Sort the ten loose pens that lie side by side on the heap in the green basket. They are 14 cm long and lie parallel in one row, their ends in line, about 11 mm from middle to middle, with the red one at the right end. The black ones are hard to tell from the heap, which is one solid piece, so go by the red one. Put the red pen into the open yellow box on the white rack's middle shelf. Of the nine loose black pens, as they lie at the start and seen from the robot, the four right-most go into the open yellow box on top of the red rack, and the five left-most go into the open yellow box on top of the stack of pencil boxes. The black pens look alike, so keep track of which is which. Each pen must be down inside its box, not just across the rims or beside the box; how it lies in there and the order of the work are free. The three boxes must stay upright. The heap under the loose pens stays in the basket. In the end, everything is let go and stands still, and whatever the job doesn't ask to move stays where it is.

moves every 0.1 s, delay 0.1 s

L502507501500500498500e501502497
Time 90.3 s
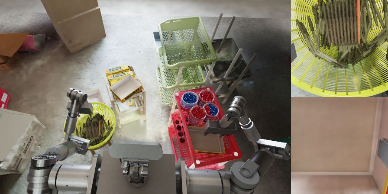C557 R605767352499600502600501490080e660741326 L393792398497600502600503498080e385771340

L508525503499501493500e501508489
L516547503498501487500e503515479
L521563500498500483500e505519471
L522573496498498480500e507522464
L520574492498495480500e507520463
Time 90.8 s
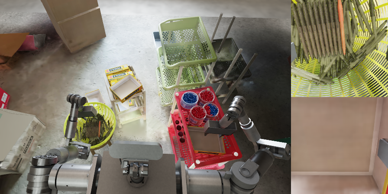C557 R605767352499600502600501490080e660741326 L402817400522598501598478499080e387778330

L516567489499493482500e507517464
L511553488500493486500e506514470
L506532490500495492500e503508481
L502513494499498497500e500503492
L500503498
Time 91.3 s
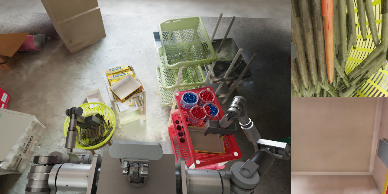C557 R605767352499600502600501490080e660741326 L407840396542591503590458509080e389784317

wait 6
L499500501
L498500502
L497500502
L497499502
L498499502
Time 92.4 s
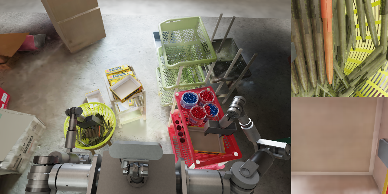C557 R605767352499600502600501490080e660741326 L407840397542591503590458509080e388784317

L498499502
L498500502
L498500502
L498499501
L498500500
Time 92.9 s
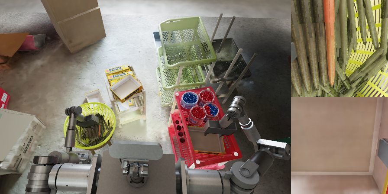C557 R605767352499600502600501490080e660741326 L406839398542591503590458509080e388783318

L499502500
L499503499
L499502498
L499502498
L499503498
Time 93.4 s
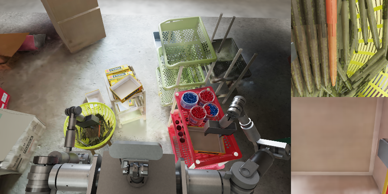C557 R605767352499600502600501490080e660741326 L405840398542591503590458509080e387783318

L499502499
hold
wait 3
L500503499
L500506498
L499506498
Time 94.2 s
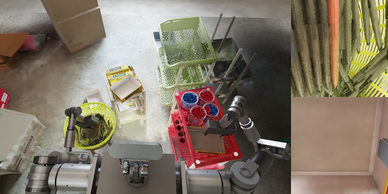C557 R605767352499600502600501490080e660741326 L405841398542591504590458508080e387783318

L499505498
L497503499
L496502499
L494501499
L493501499
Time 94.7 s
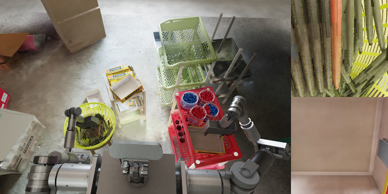C557 R605767352499600502600501490080e660741326 L404842397543590504590457508079e386783317

L492501498
L493500499
L495500499
L496500499
L496500499
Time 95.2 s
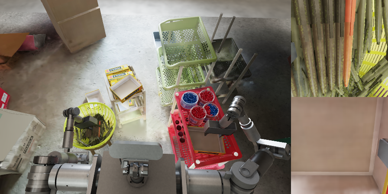C557 R605767352499600502600501490080e660741326 L401842397543590504590457508079e385783317

L495500499
L495501499
L496501500
L497500500
L496500499
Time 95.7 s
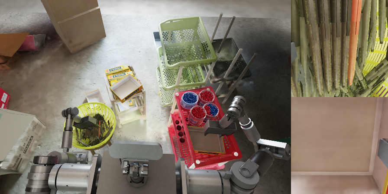C557 R605767352499600502600501490080e660741326 L399842397543590504590457508079e384783317

L497500499
L499499500500500509473
L499498499500500517473
L503497499501501518491
L504497498501500518500
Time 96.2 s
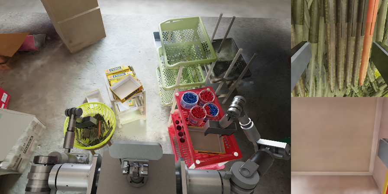C557 R605767352499600502600501490080e660741326 L396842397526596504596473509053e386784316

L504497498501500519500
L504497498501500519500
L504499499500500510500
L505500499
hold
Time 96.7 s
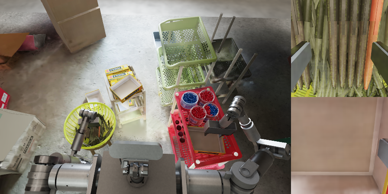C557 R605767352499600502600501490080e660741326 L397841396499600507600500509053e391786313

hold
hold
L503504487e501504487
L509510459e505512460
L512514436e508515438
L511510444e507511446
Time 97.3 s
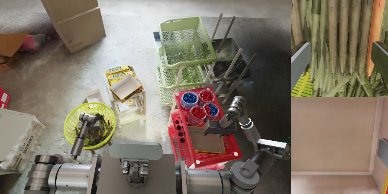C557 R605767352499600502600501490080e660741326 L399843382498600507600501509053e392788305

L506506472e503504474
L502503492
hold
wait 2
L501503500
L502506499
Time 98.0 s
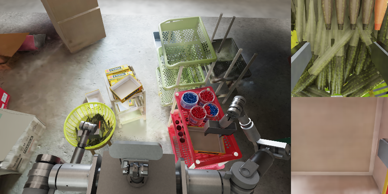C557 R605767352499600502600501490080e660741326 L400845375499600507600501509053e393790294

L501506499
L501506499
L500504502
L499502504
L498501507
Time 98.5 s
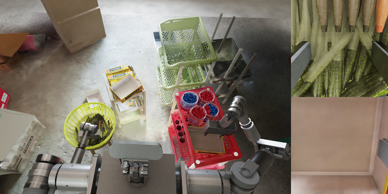C557 R605767352499600502600501490080e660741326 L401847375499600507600501509053e393790294

L497500511
L497499513
L498499513
L498499513
L498499513
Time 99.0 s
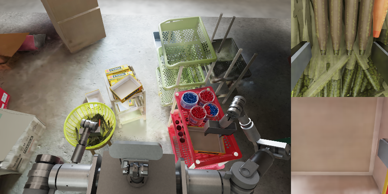C557 R605767352499600502600501490080e660741326 L400848381499600507600500509053e393790299

L498499513
L498499513
L498499513
L499499512
L499499508
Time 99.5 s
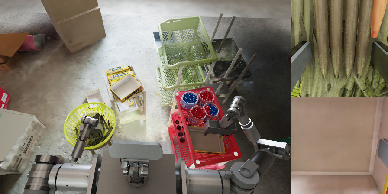C557 R605767352499600502600501490080e660741326 L400848387499600507600500509053e393789304

L499499505
L499500504
L500500500
L500500495
L501502495
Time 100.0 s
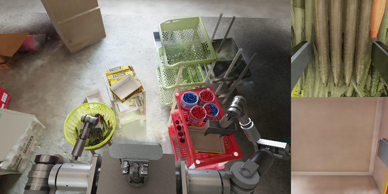C557 R605767352499600502600501490080e660741326 L400848388499600507600500509053e392788306

L502504498
L501502499500501500495
L500500499500501500495
L500500500500500500494
L500500500500500500494
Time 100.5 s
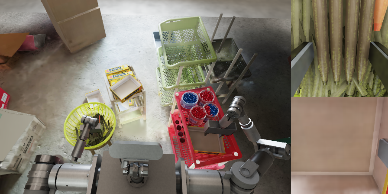C557 R605767352499600502600501490080e660741326 L400849387499600507600500509045e392788305

L500500500500500500494
L500500500500500500494
L500500500500500500494
L500500500500500500494
L500500500500500500494
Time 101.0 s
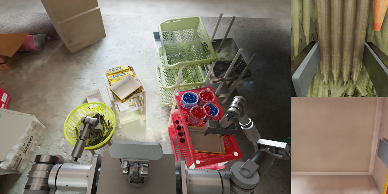C557 R605767352499600502600501490080e660741326 L400849387499600507600500509035e392788305

L500500500500500500494
L500500500500500500495
L500500500500500500507
L500496500
L500493500
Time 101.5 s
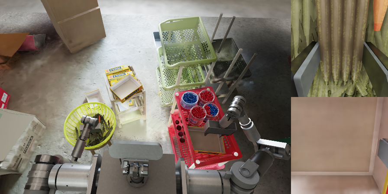C557 R605767352499600502600501490080e660741326 L400848387499600507600500509035e392788305

L500490501
L500488501
L500488501
L500488501
L500493501
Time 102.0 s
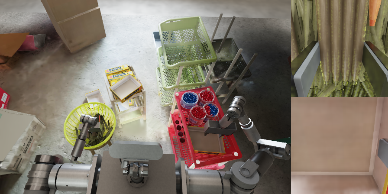C557 R605767352499600502600501490080e660741326 L399843387499600506600501509035e392788306

L501498501
hold
hold
L505495503500501499500e498499505
L518484508498506497500e493495518
L531470512497511496500e487489532
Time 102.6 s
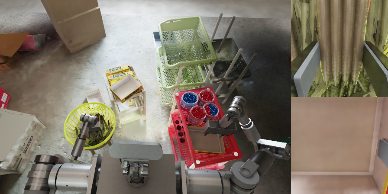C557 R605767352499600502600501490080e660741326 L404840388502600504600498505035e391786311

L535457513496515496500e481483543
L533451507494518498500e479478549
L523452501493519502500e480474548
L511458496494518504500e482474543
L503466495495514505500e484477533
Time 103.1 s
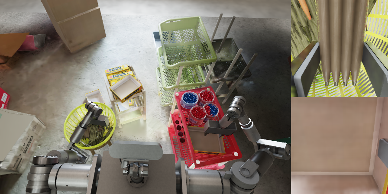C557 R605767352499600502600501490080e660741326 L419817387503599490596495474035e384778330

L499479497497508504500e491485521
L499490501499503502500e496493509
L499498501
hold
hold
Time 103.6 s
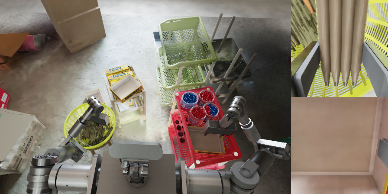C557 R605767352499600502600501490080e660741326 L419812386498599488595498468035e383771341

hold
L510495504501503499500e504497506
L538479513502510495500e516488521
L570457521504519491500e531474540
L594436523506528490500e544459553
L604421517508533491500e553444558
L603414505510534494500e557433554
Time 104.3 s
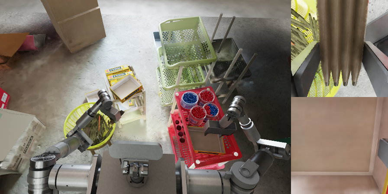C557 R605767352499600502600501490080e660741326 L456788392508599492574489433035e398756356

L593415493510534498500e557426545
L574426484510530501500e551429533
L552444483508522502500e539442520
L531465487506514502500e525462510
L512485495503506501500e511484504
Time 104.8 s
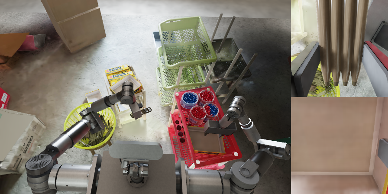C557 R605767352499600502600501490080e660741326 L489756383507600502535500406035e420729371

L503497499
hold
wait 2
R500499500500499501500e501500499
R498497499500495502500e502499498
R496495497500489504500e505497496
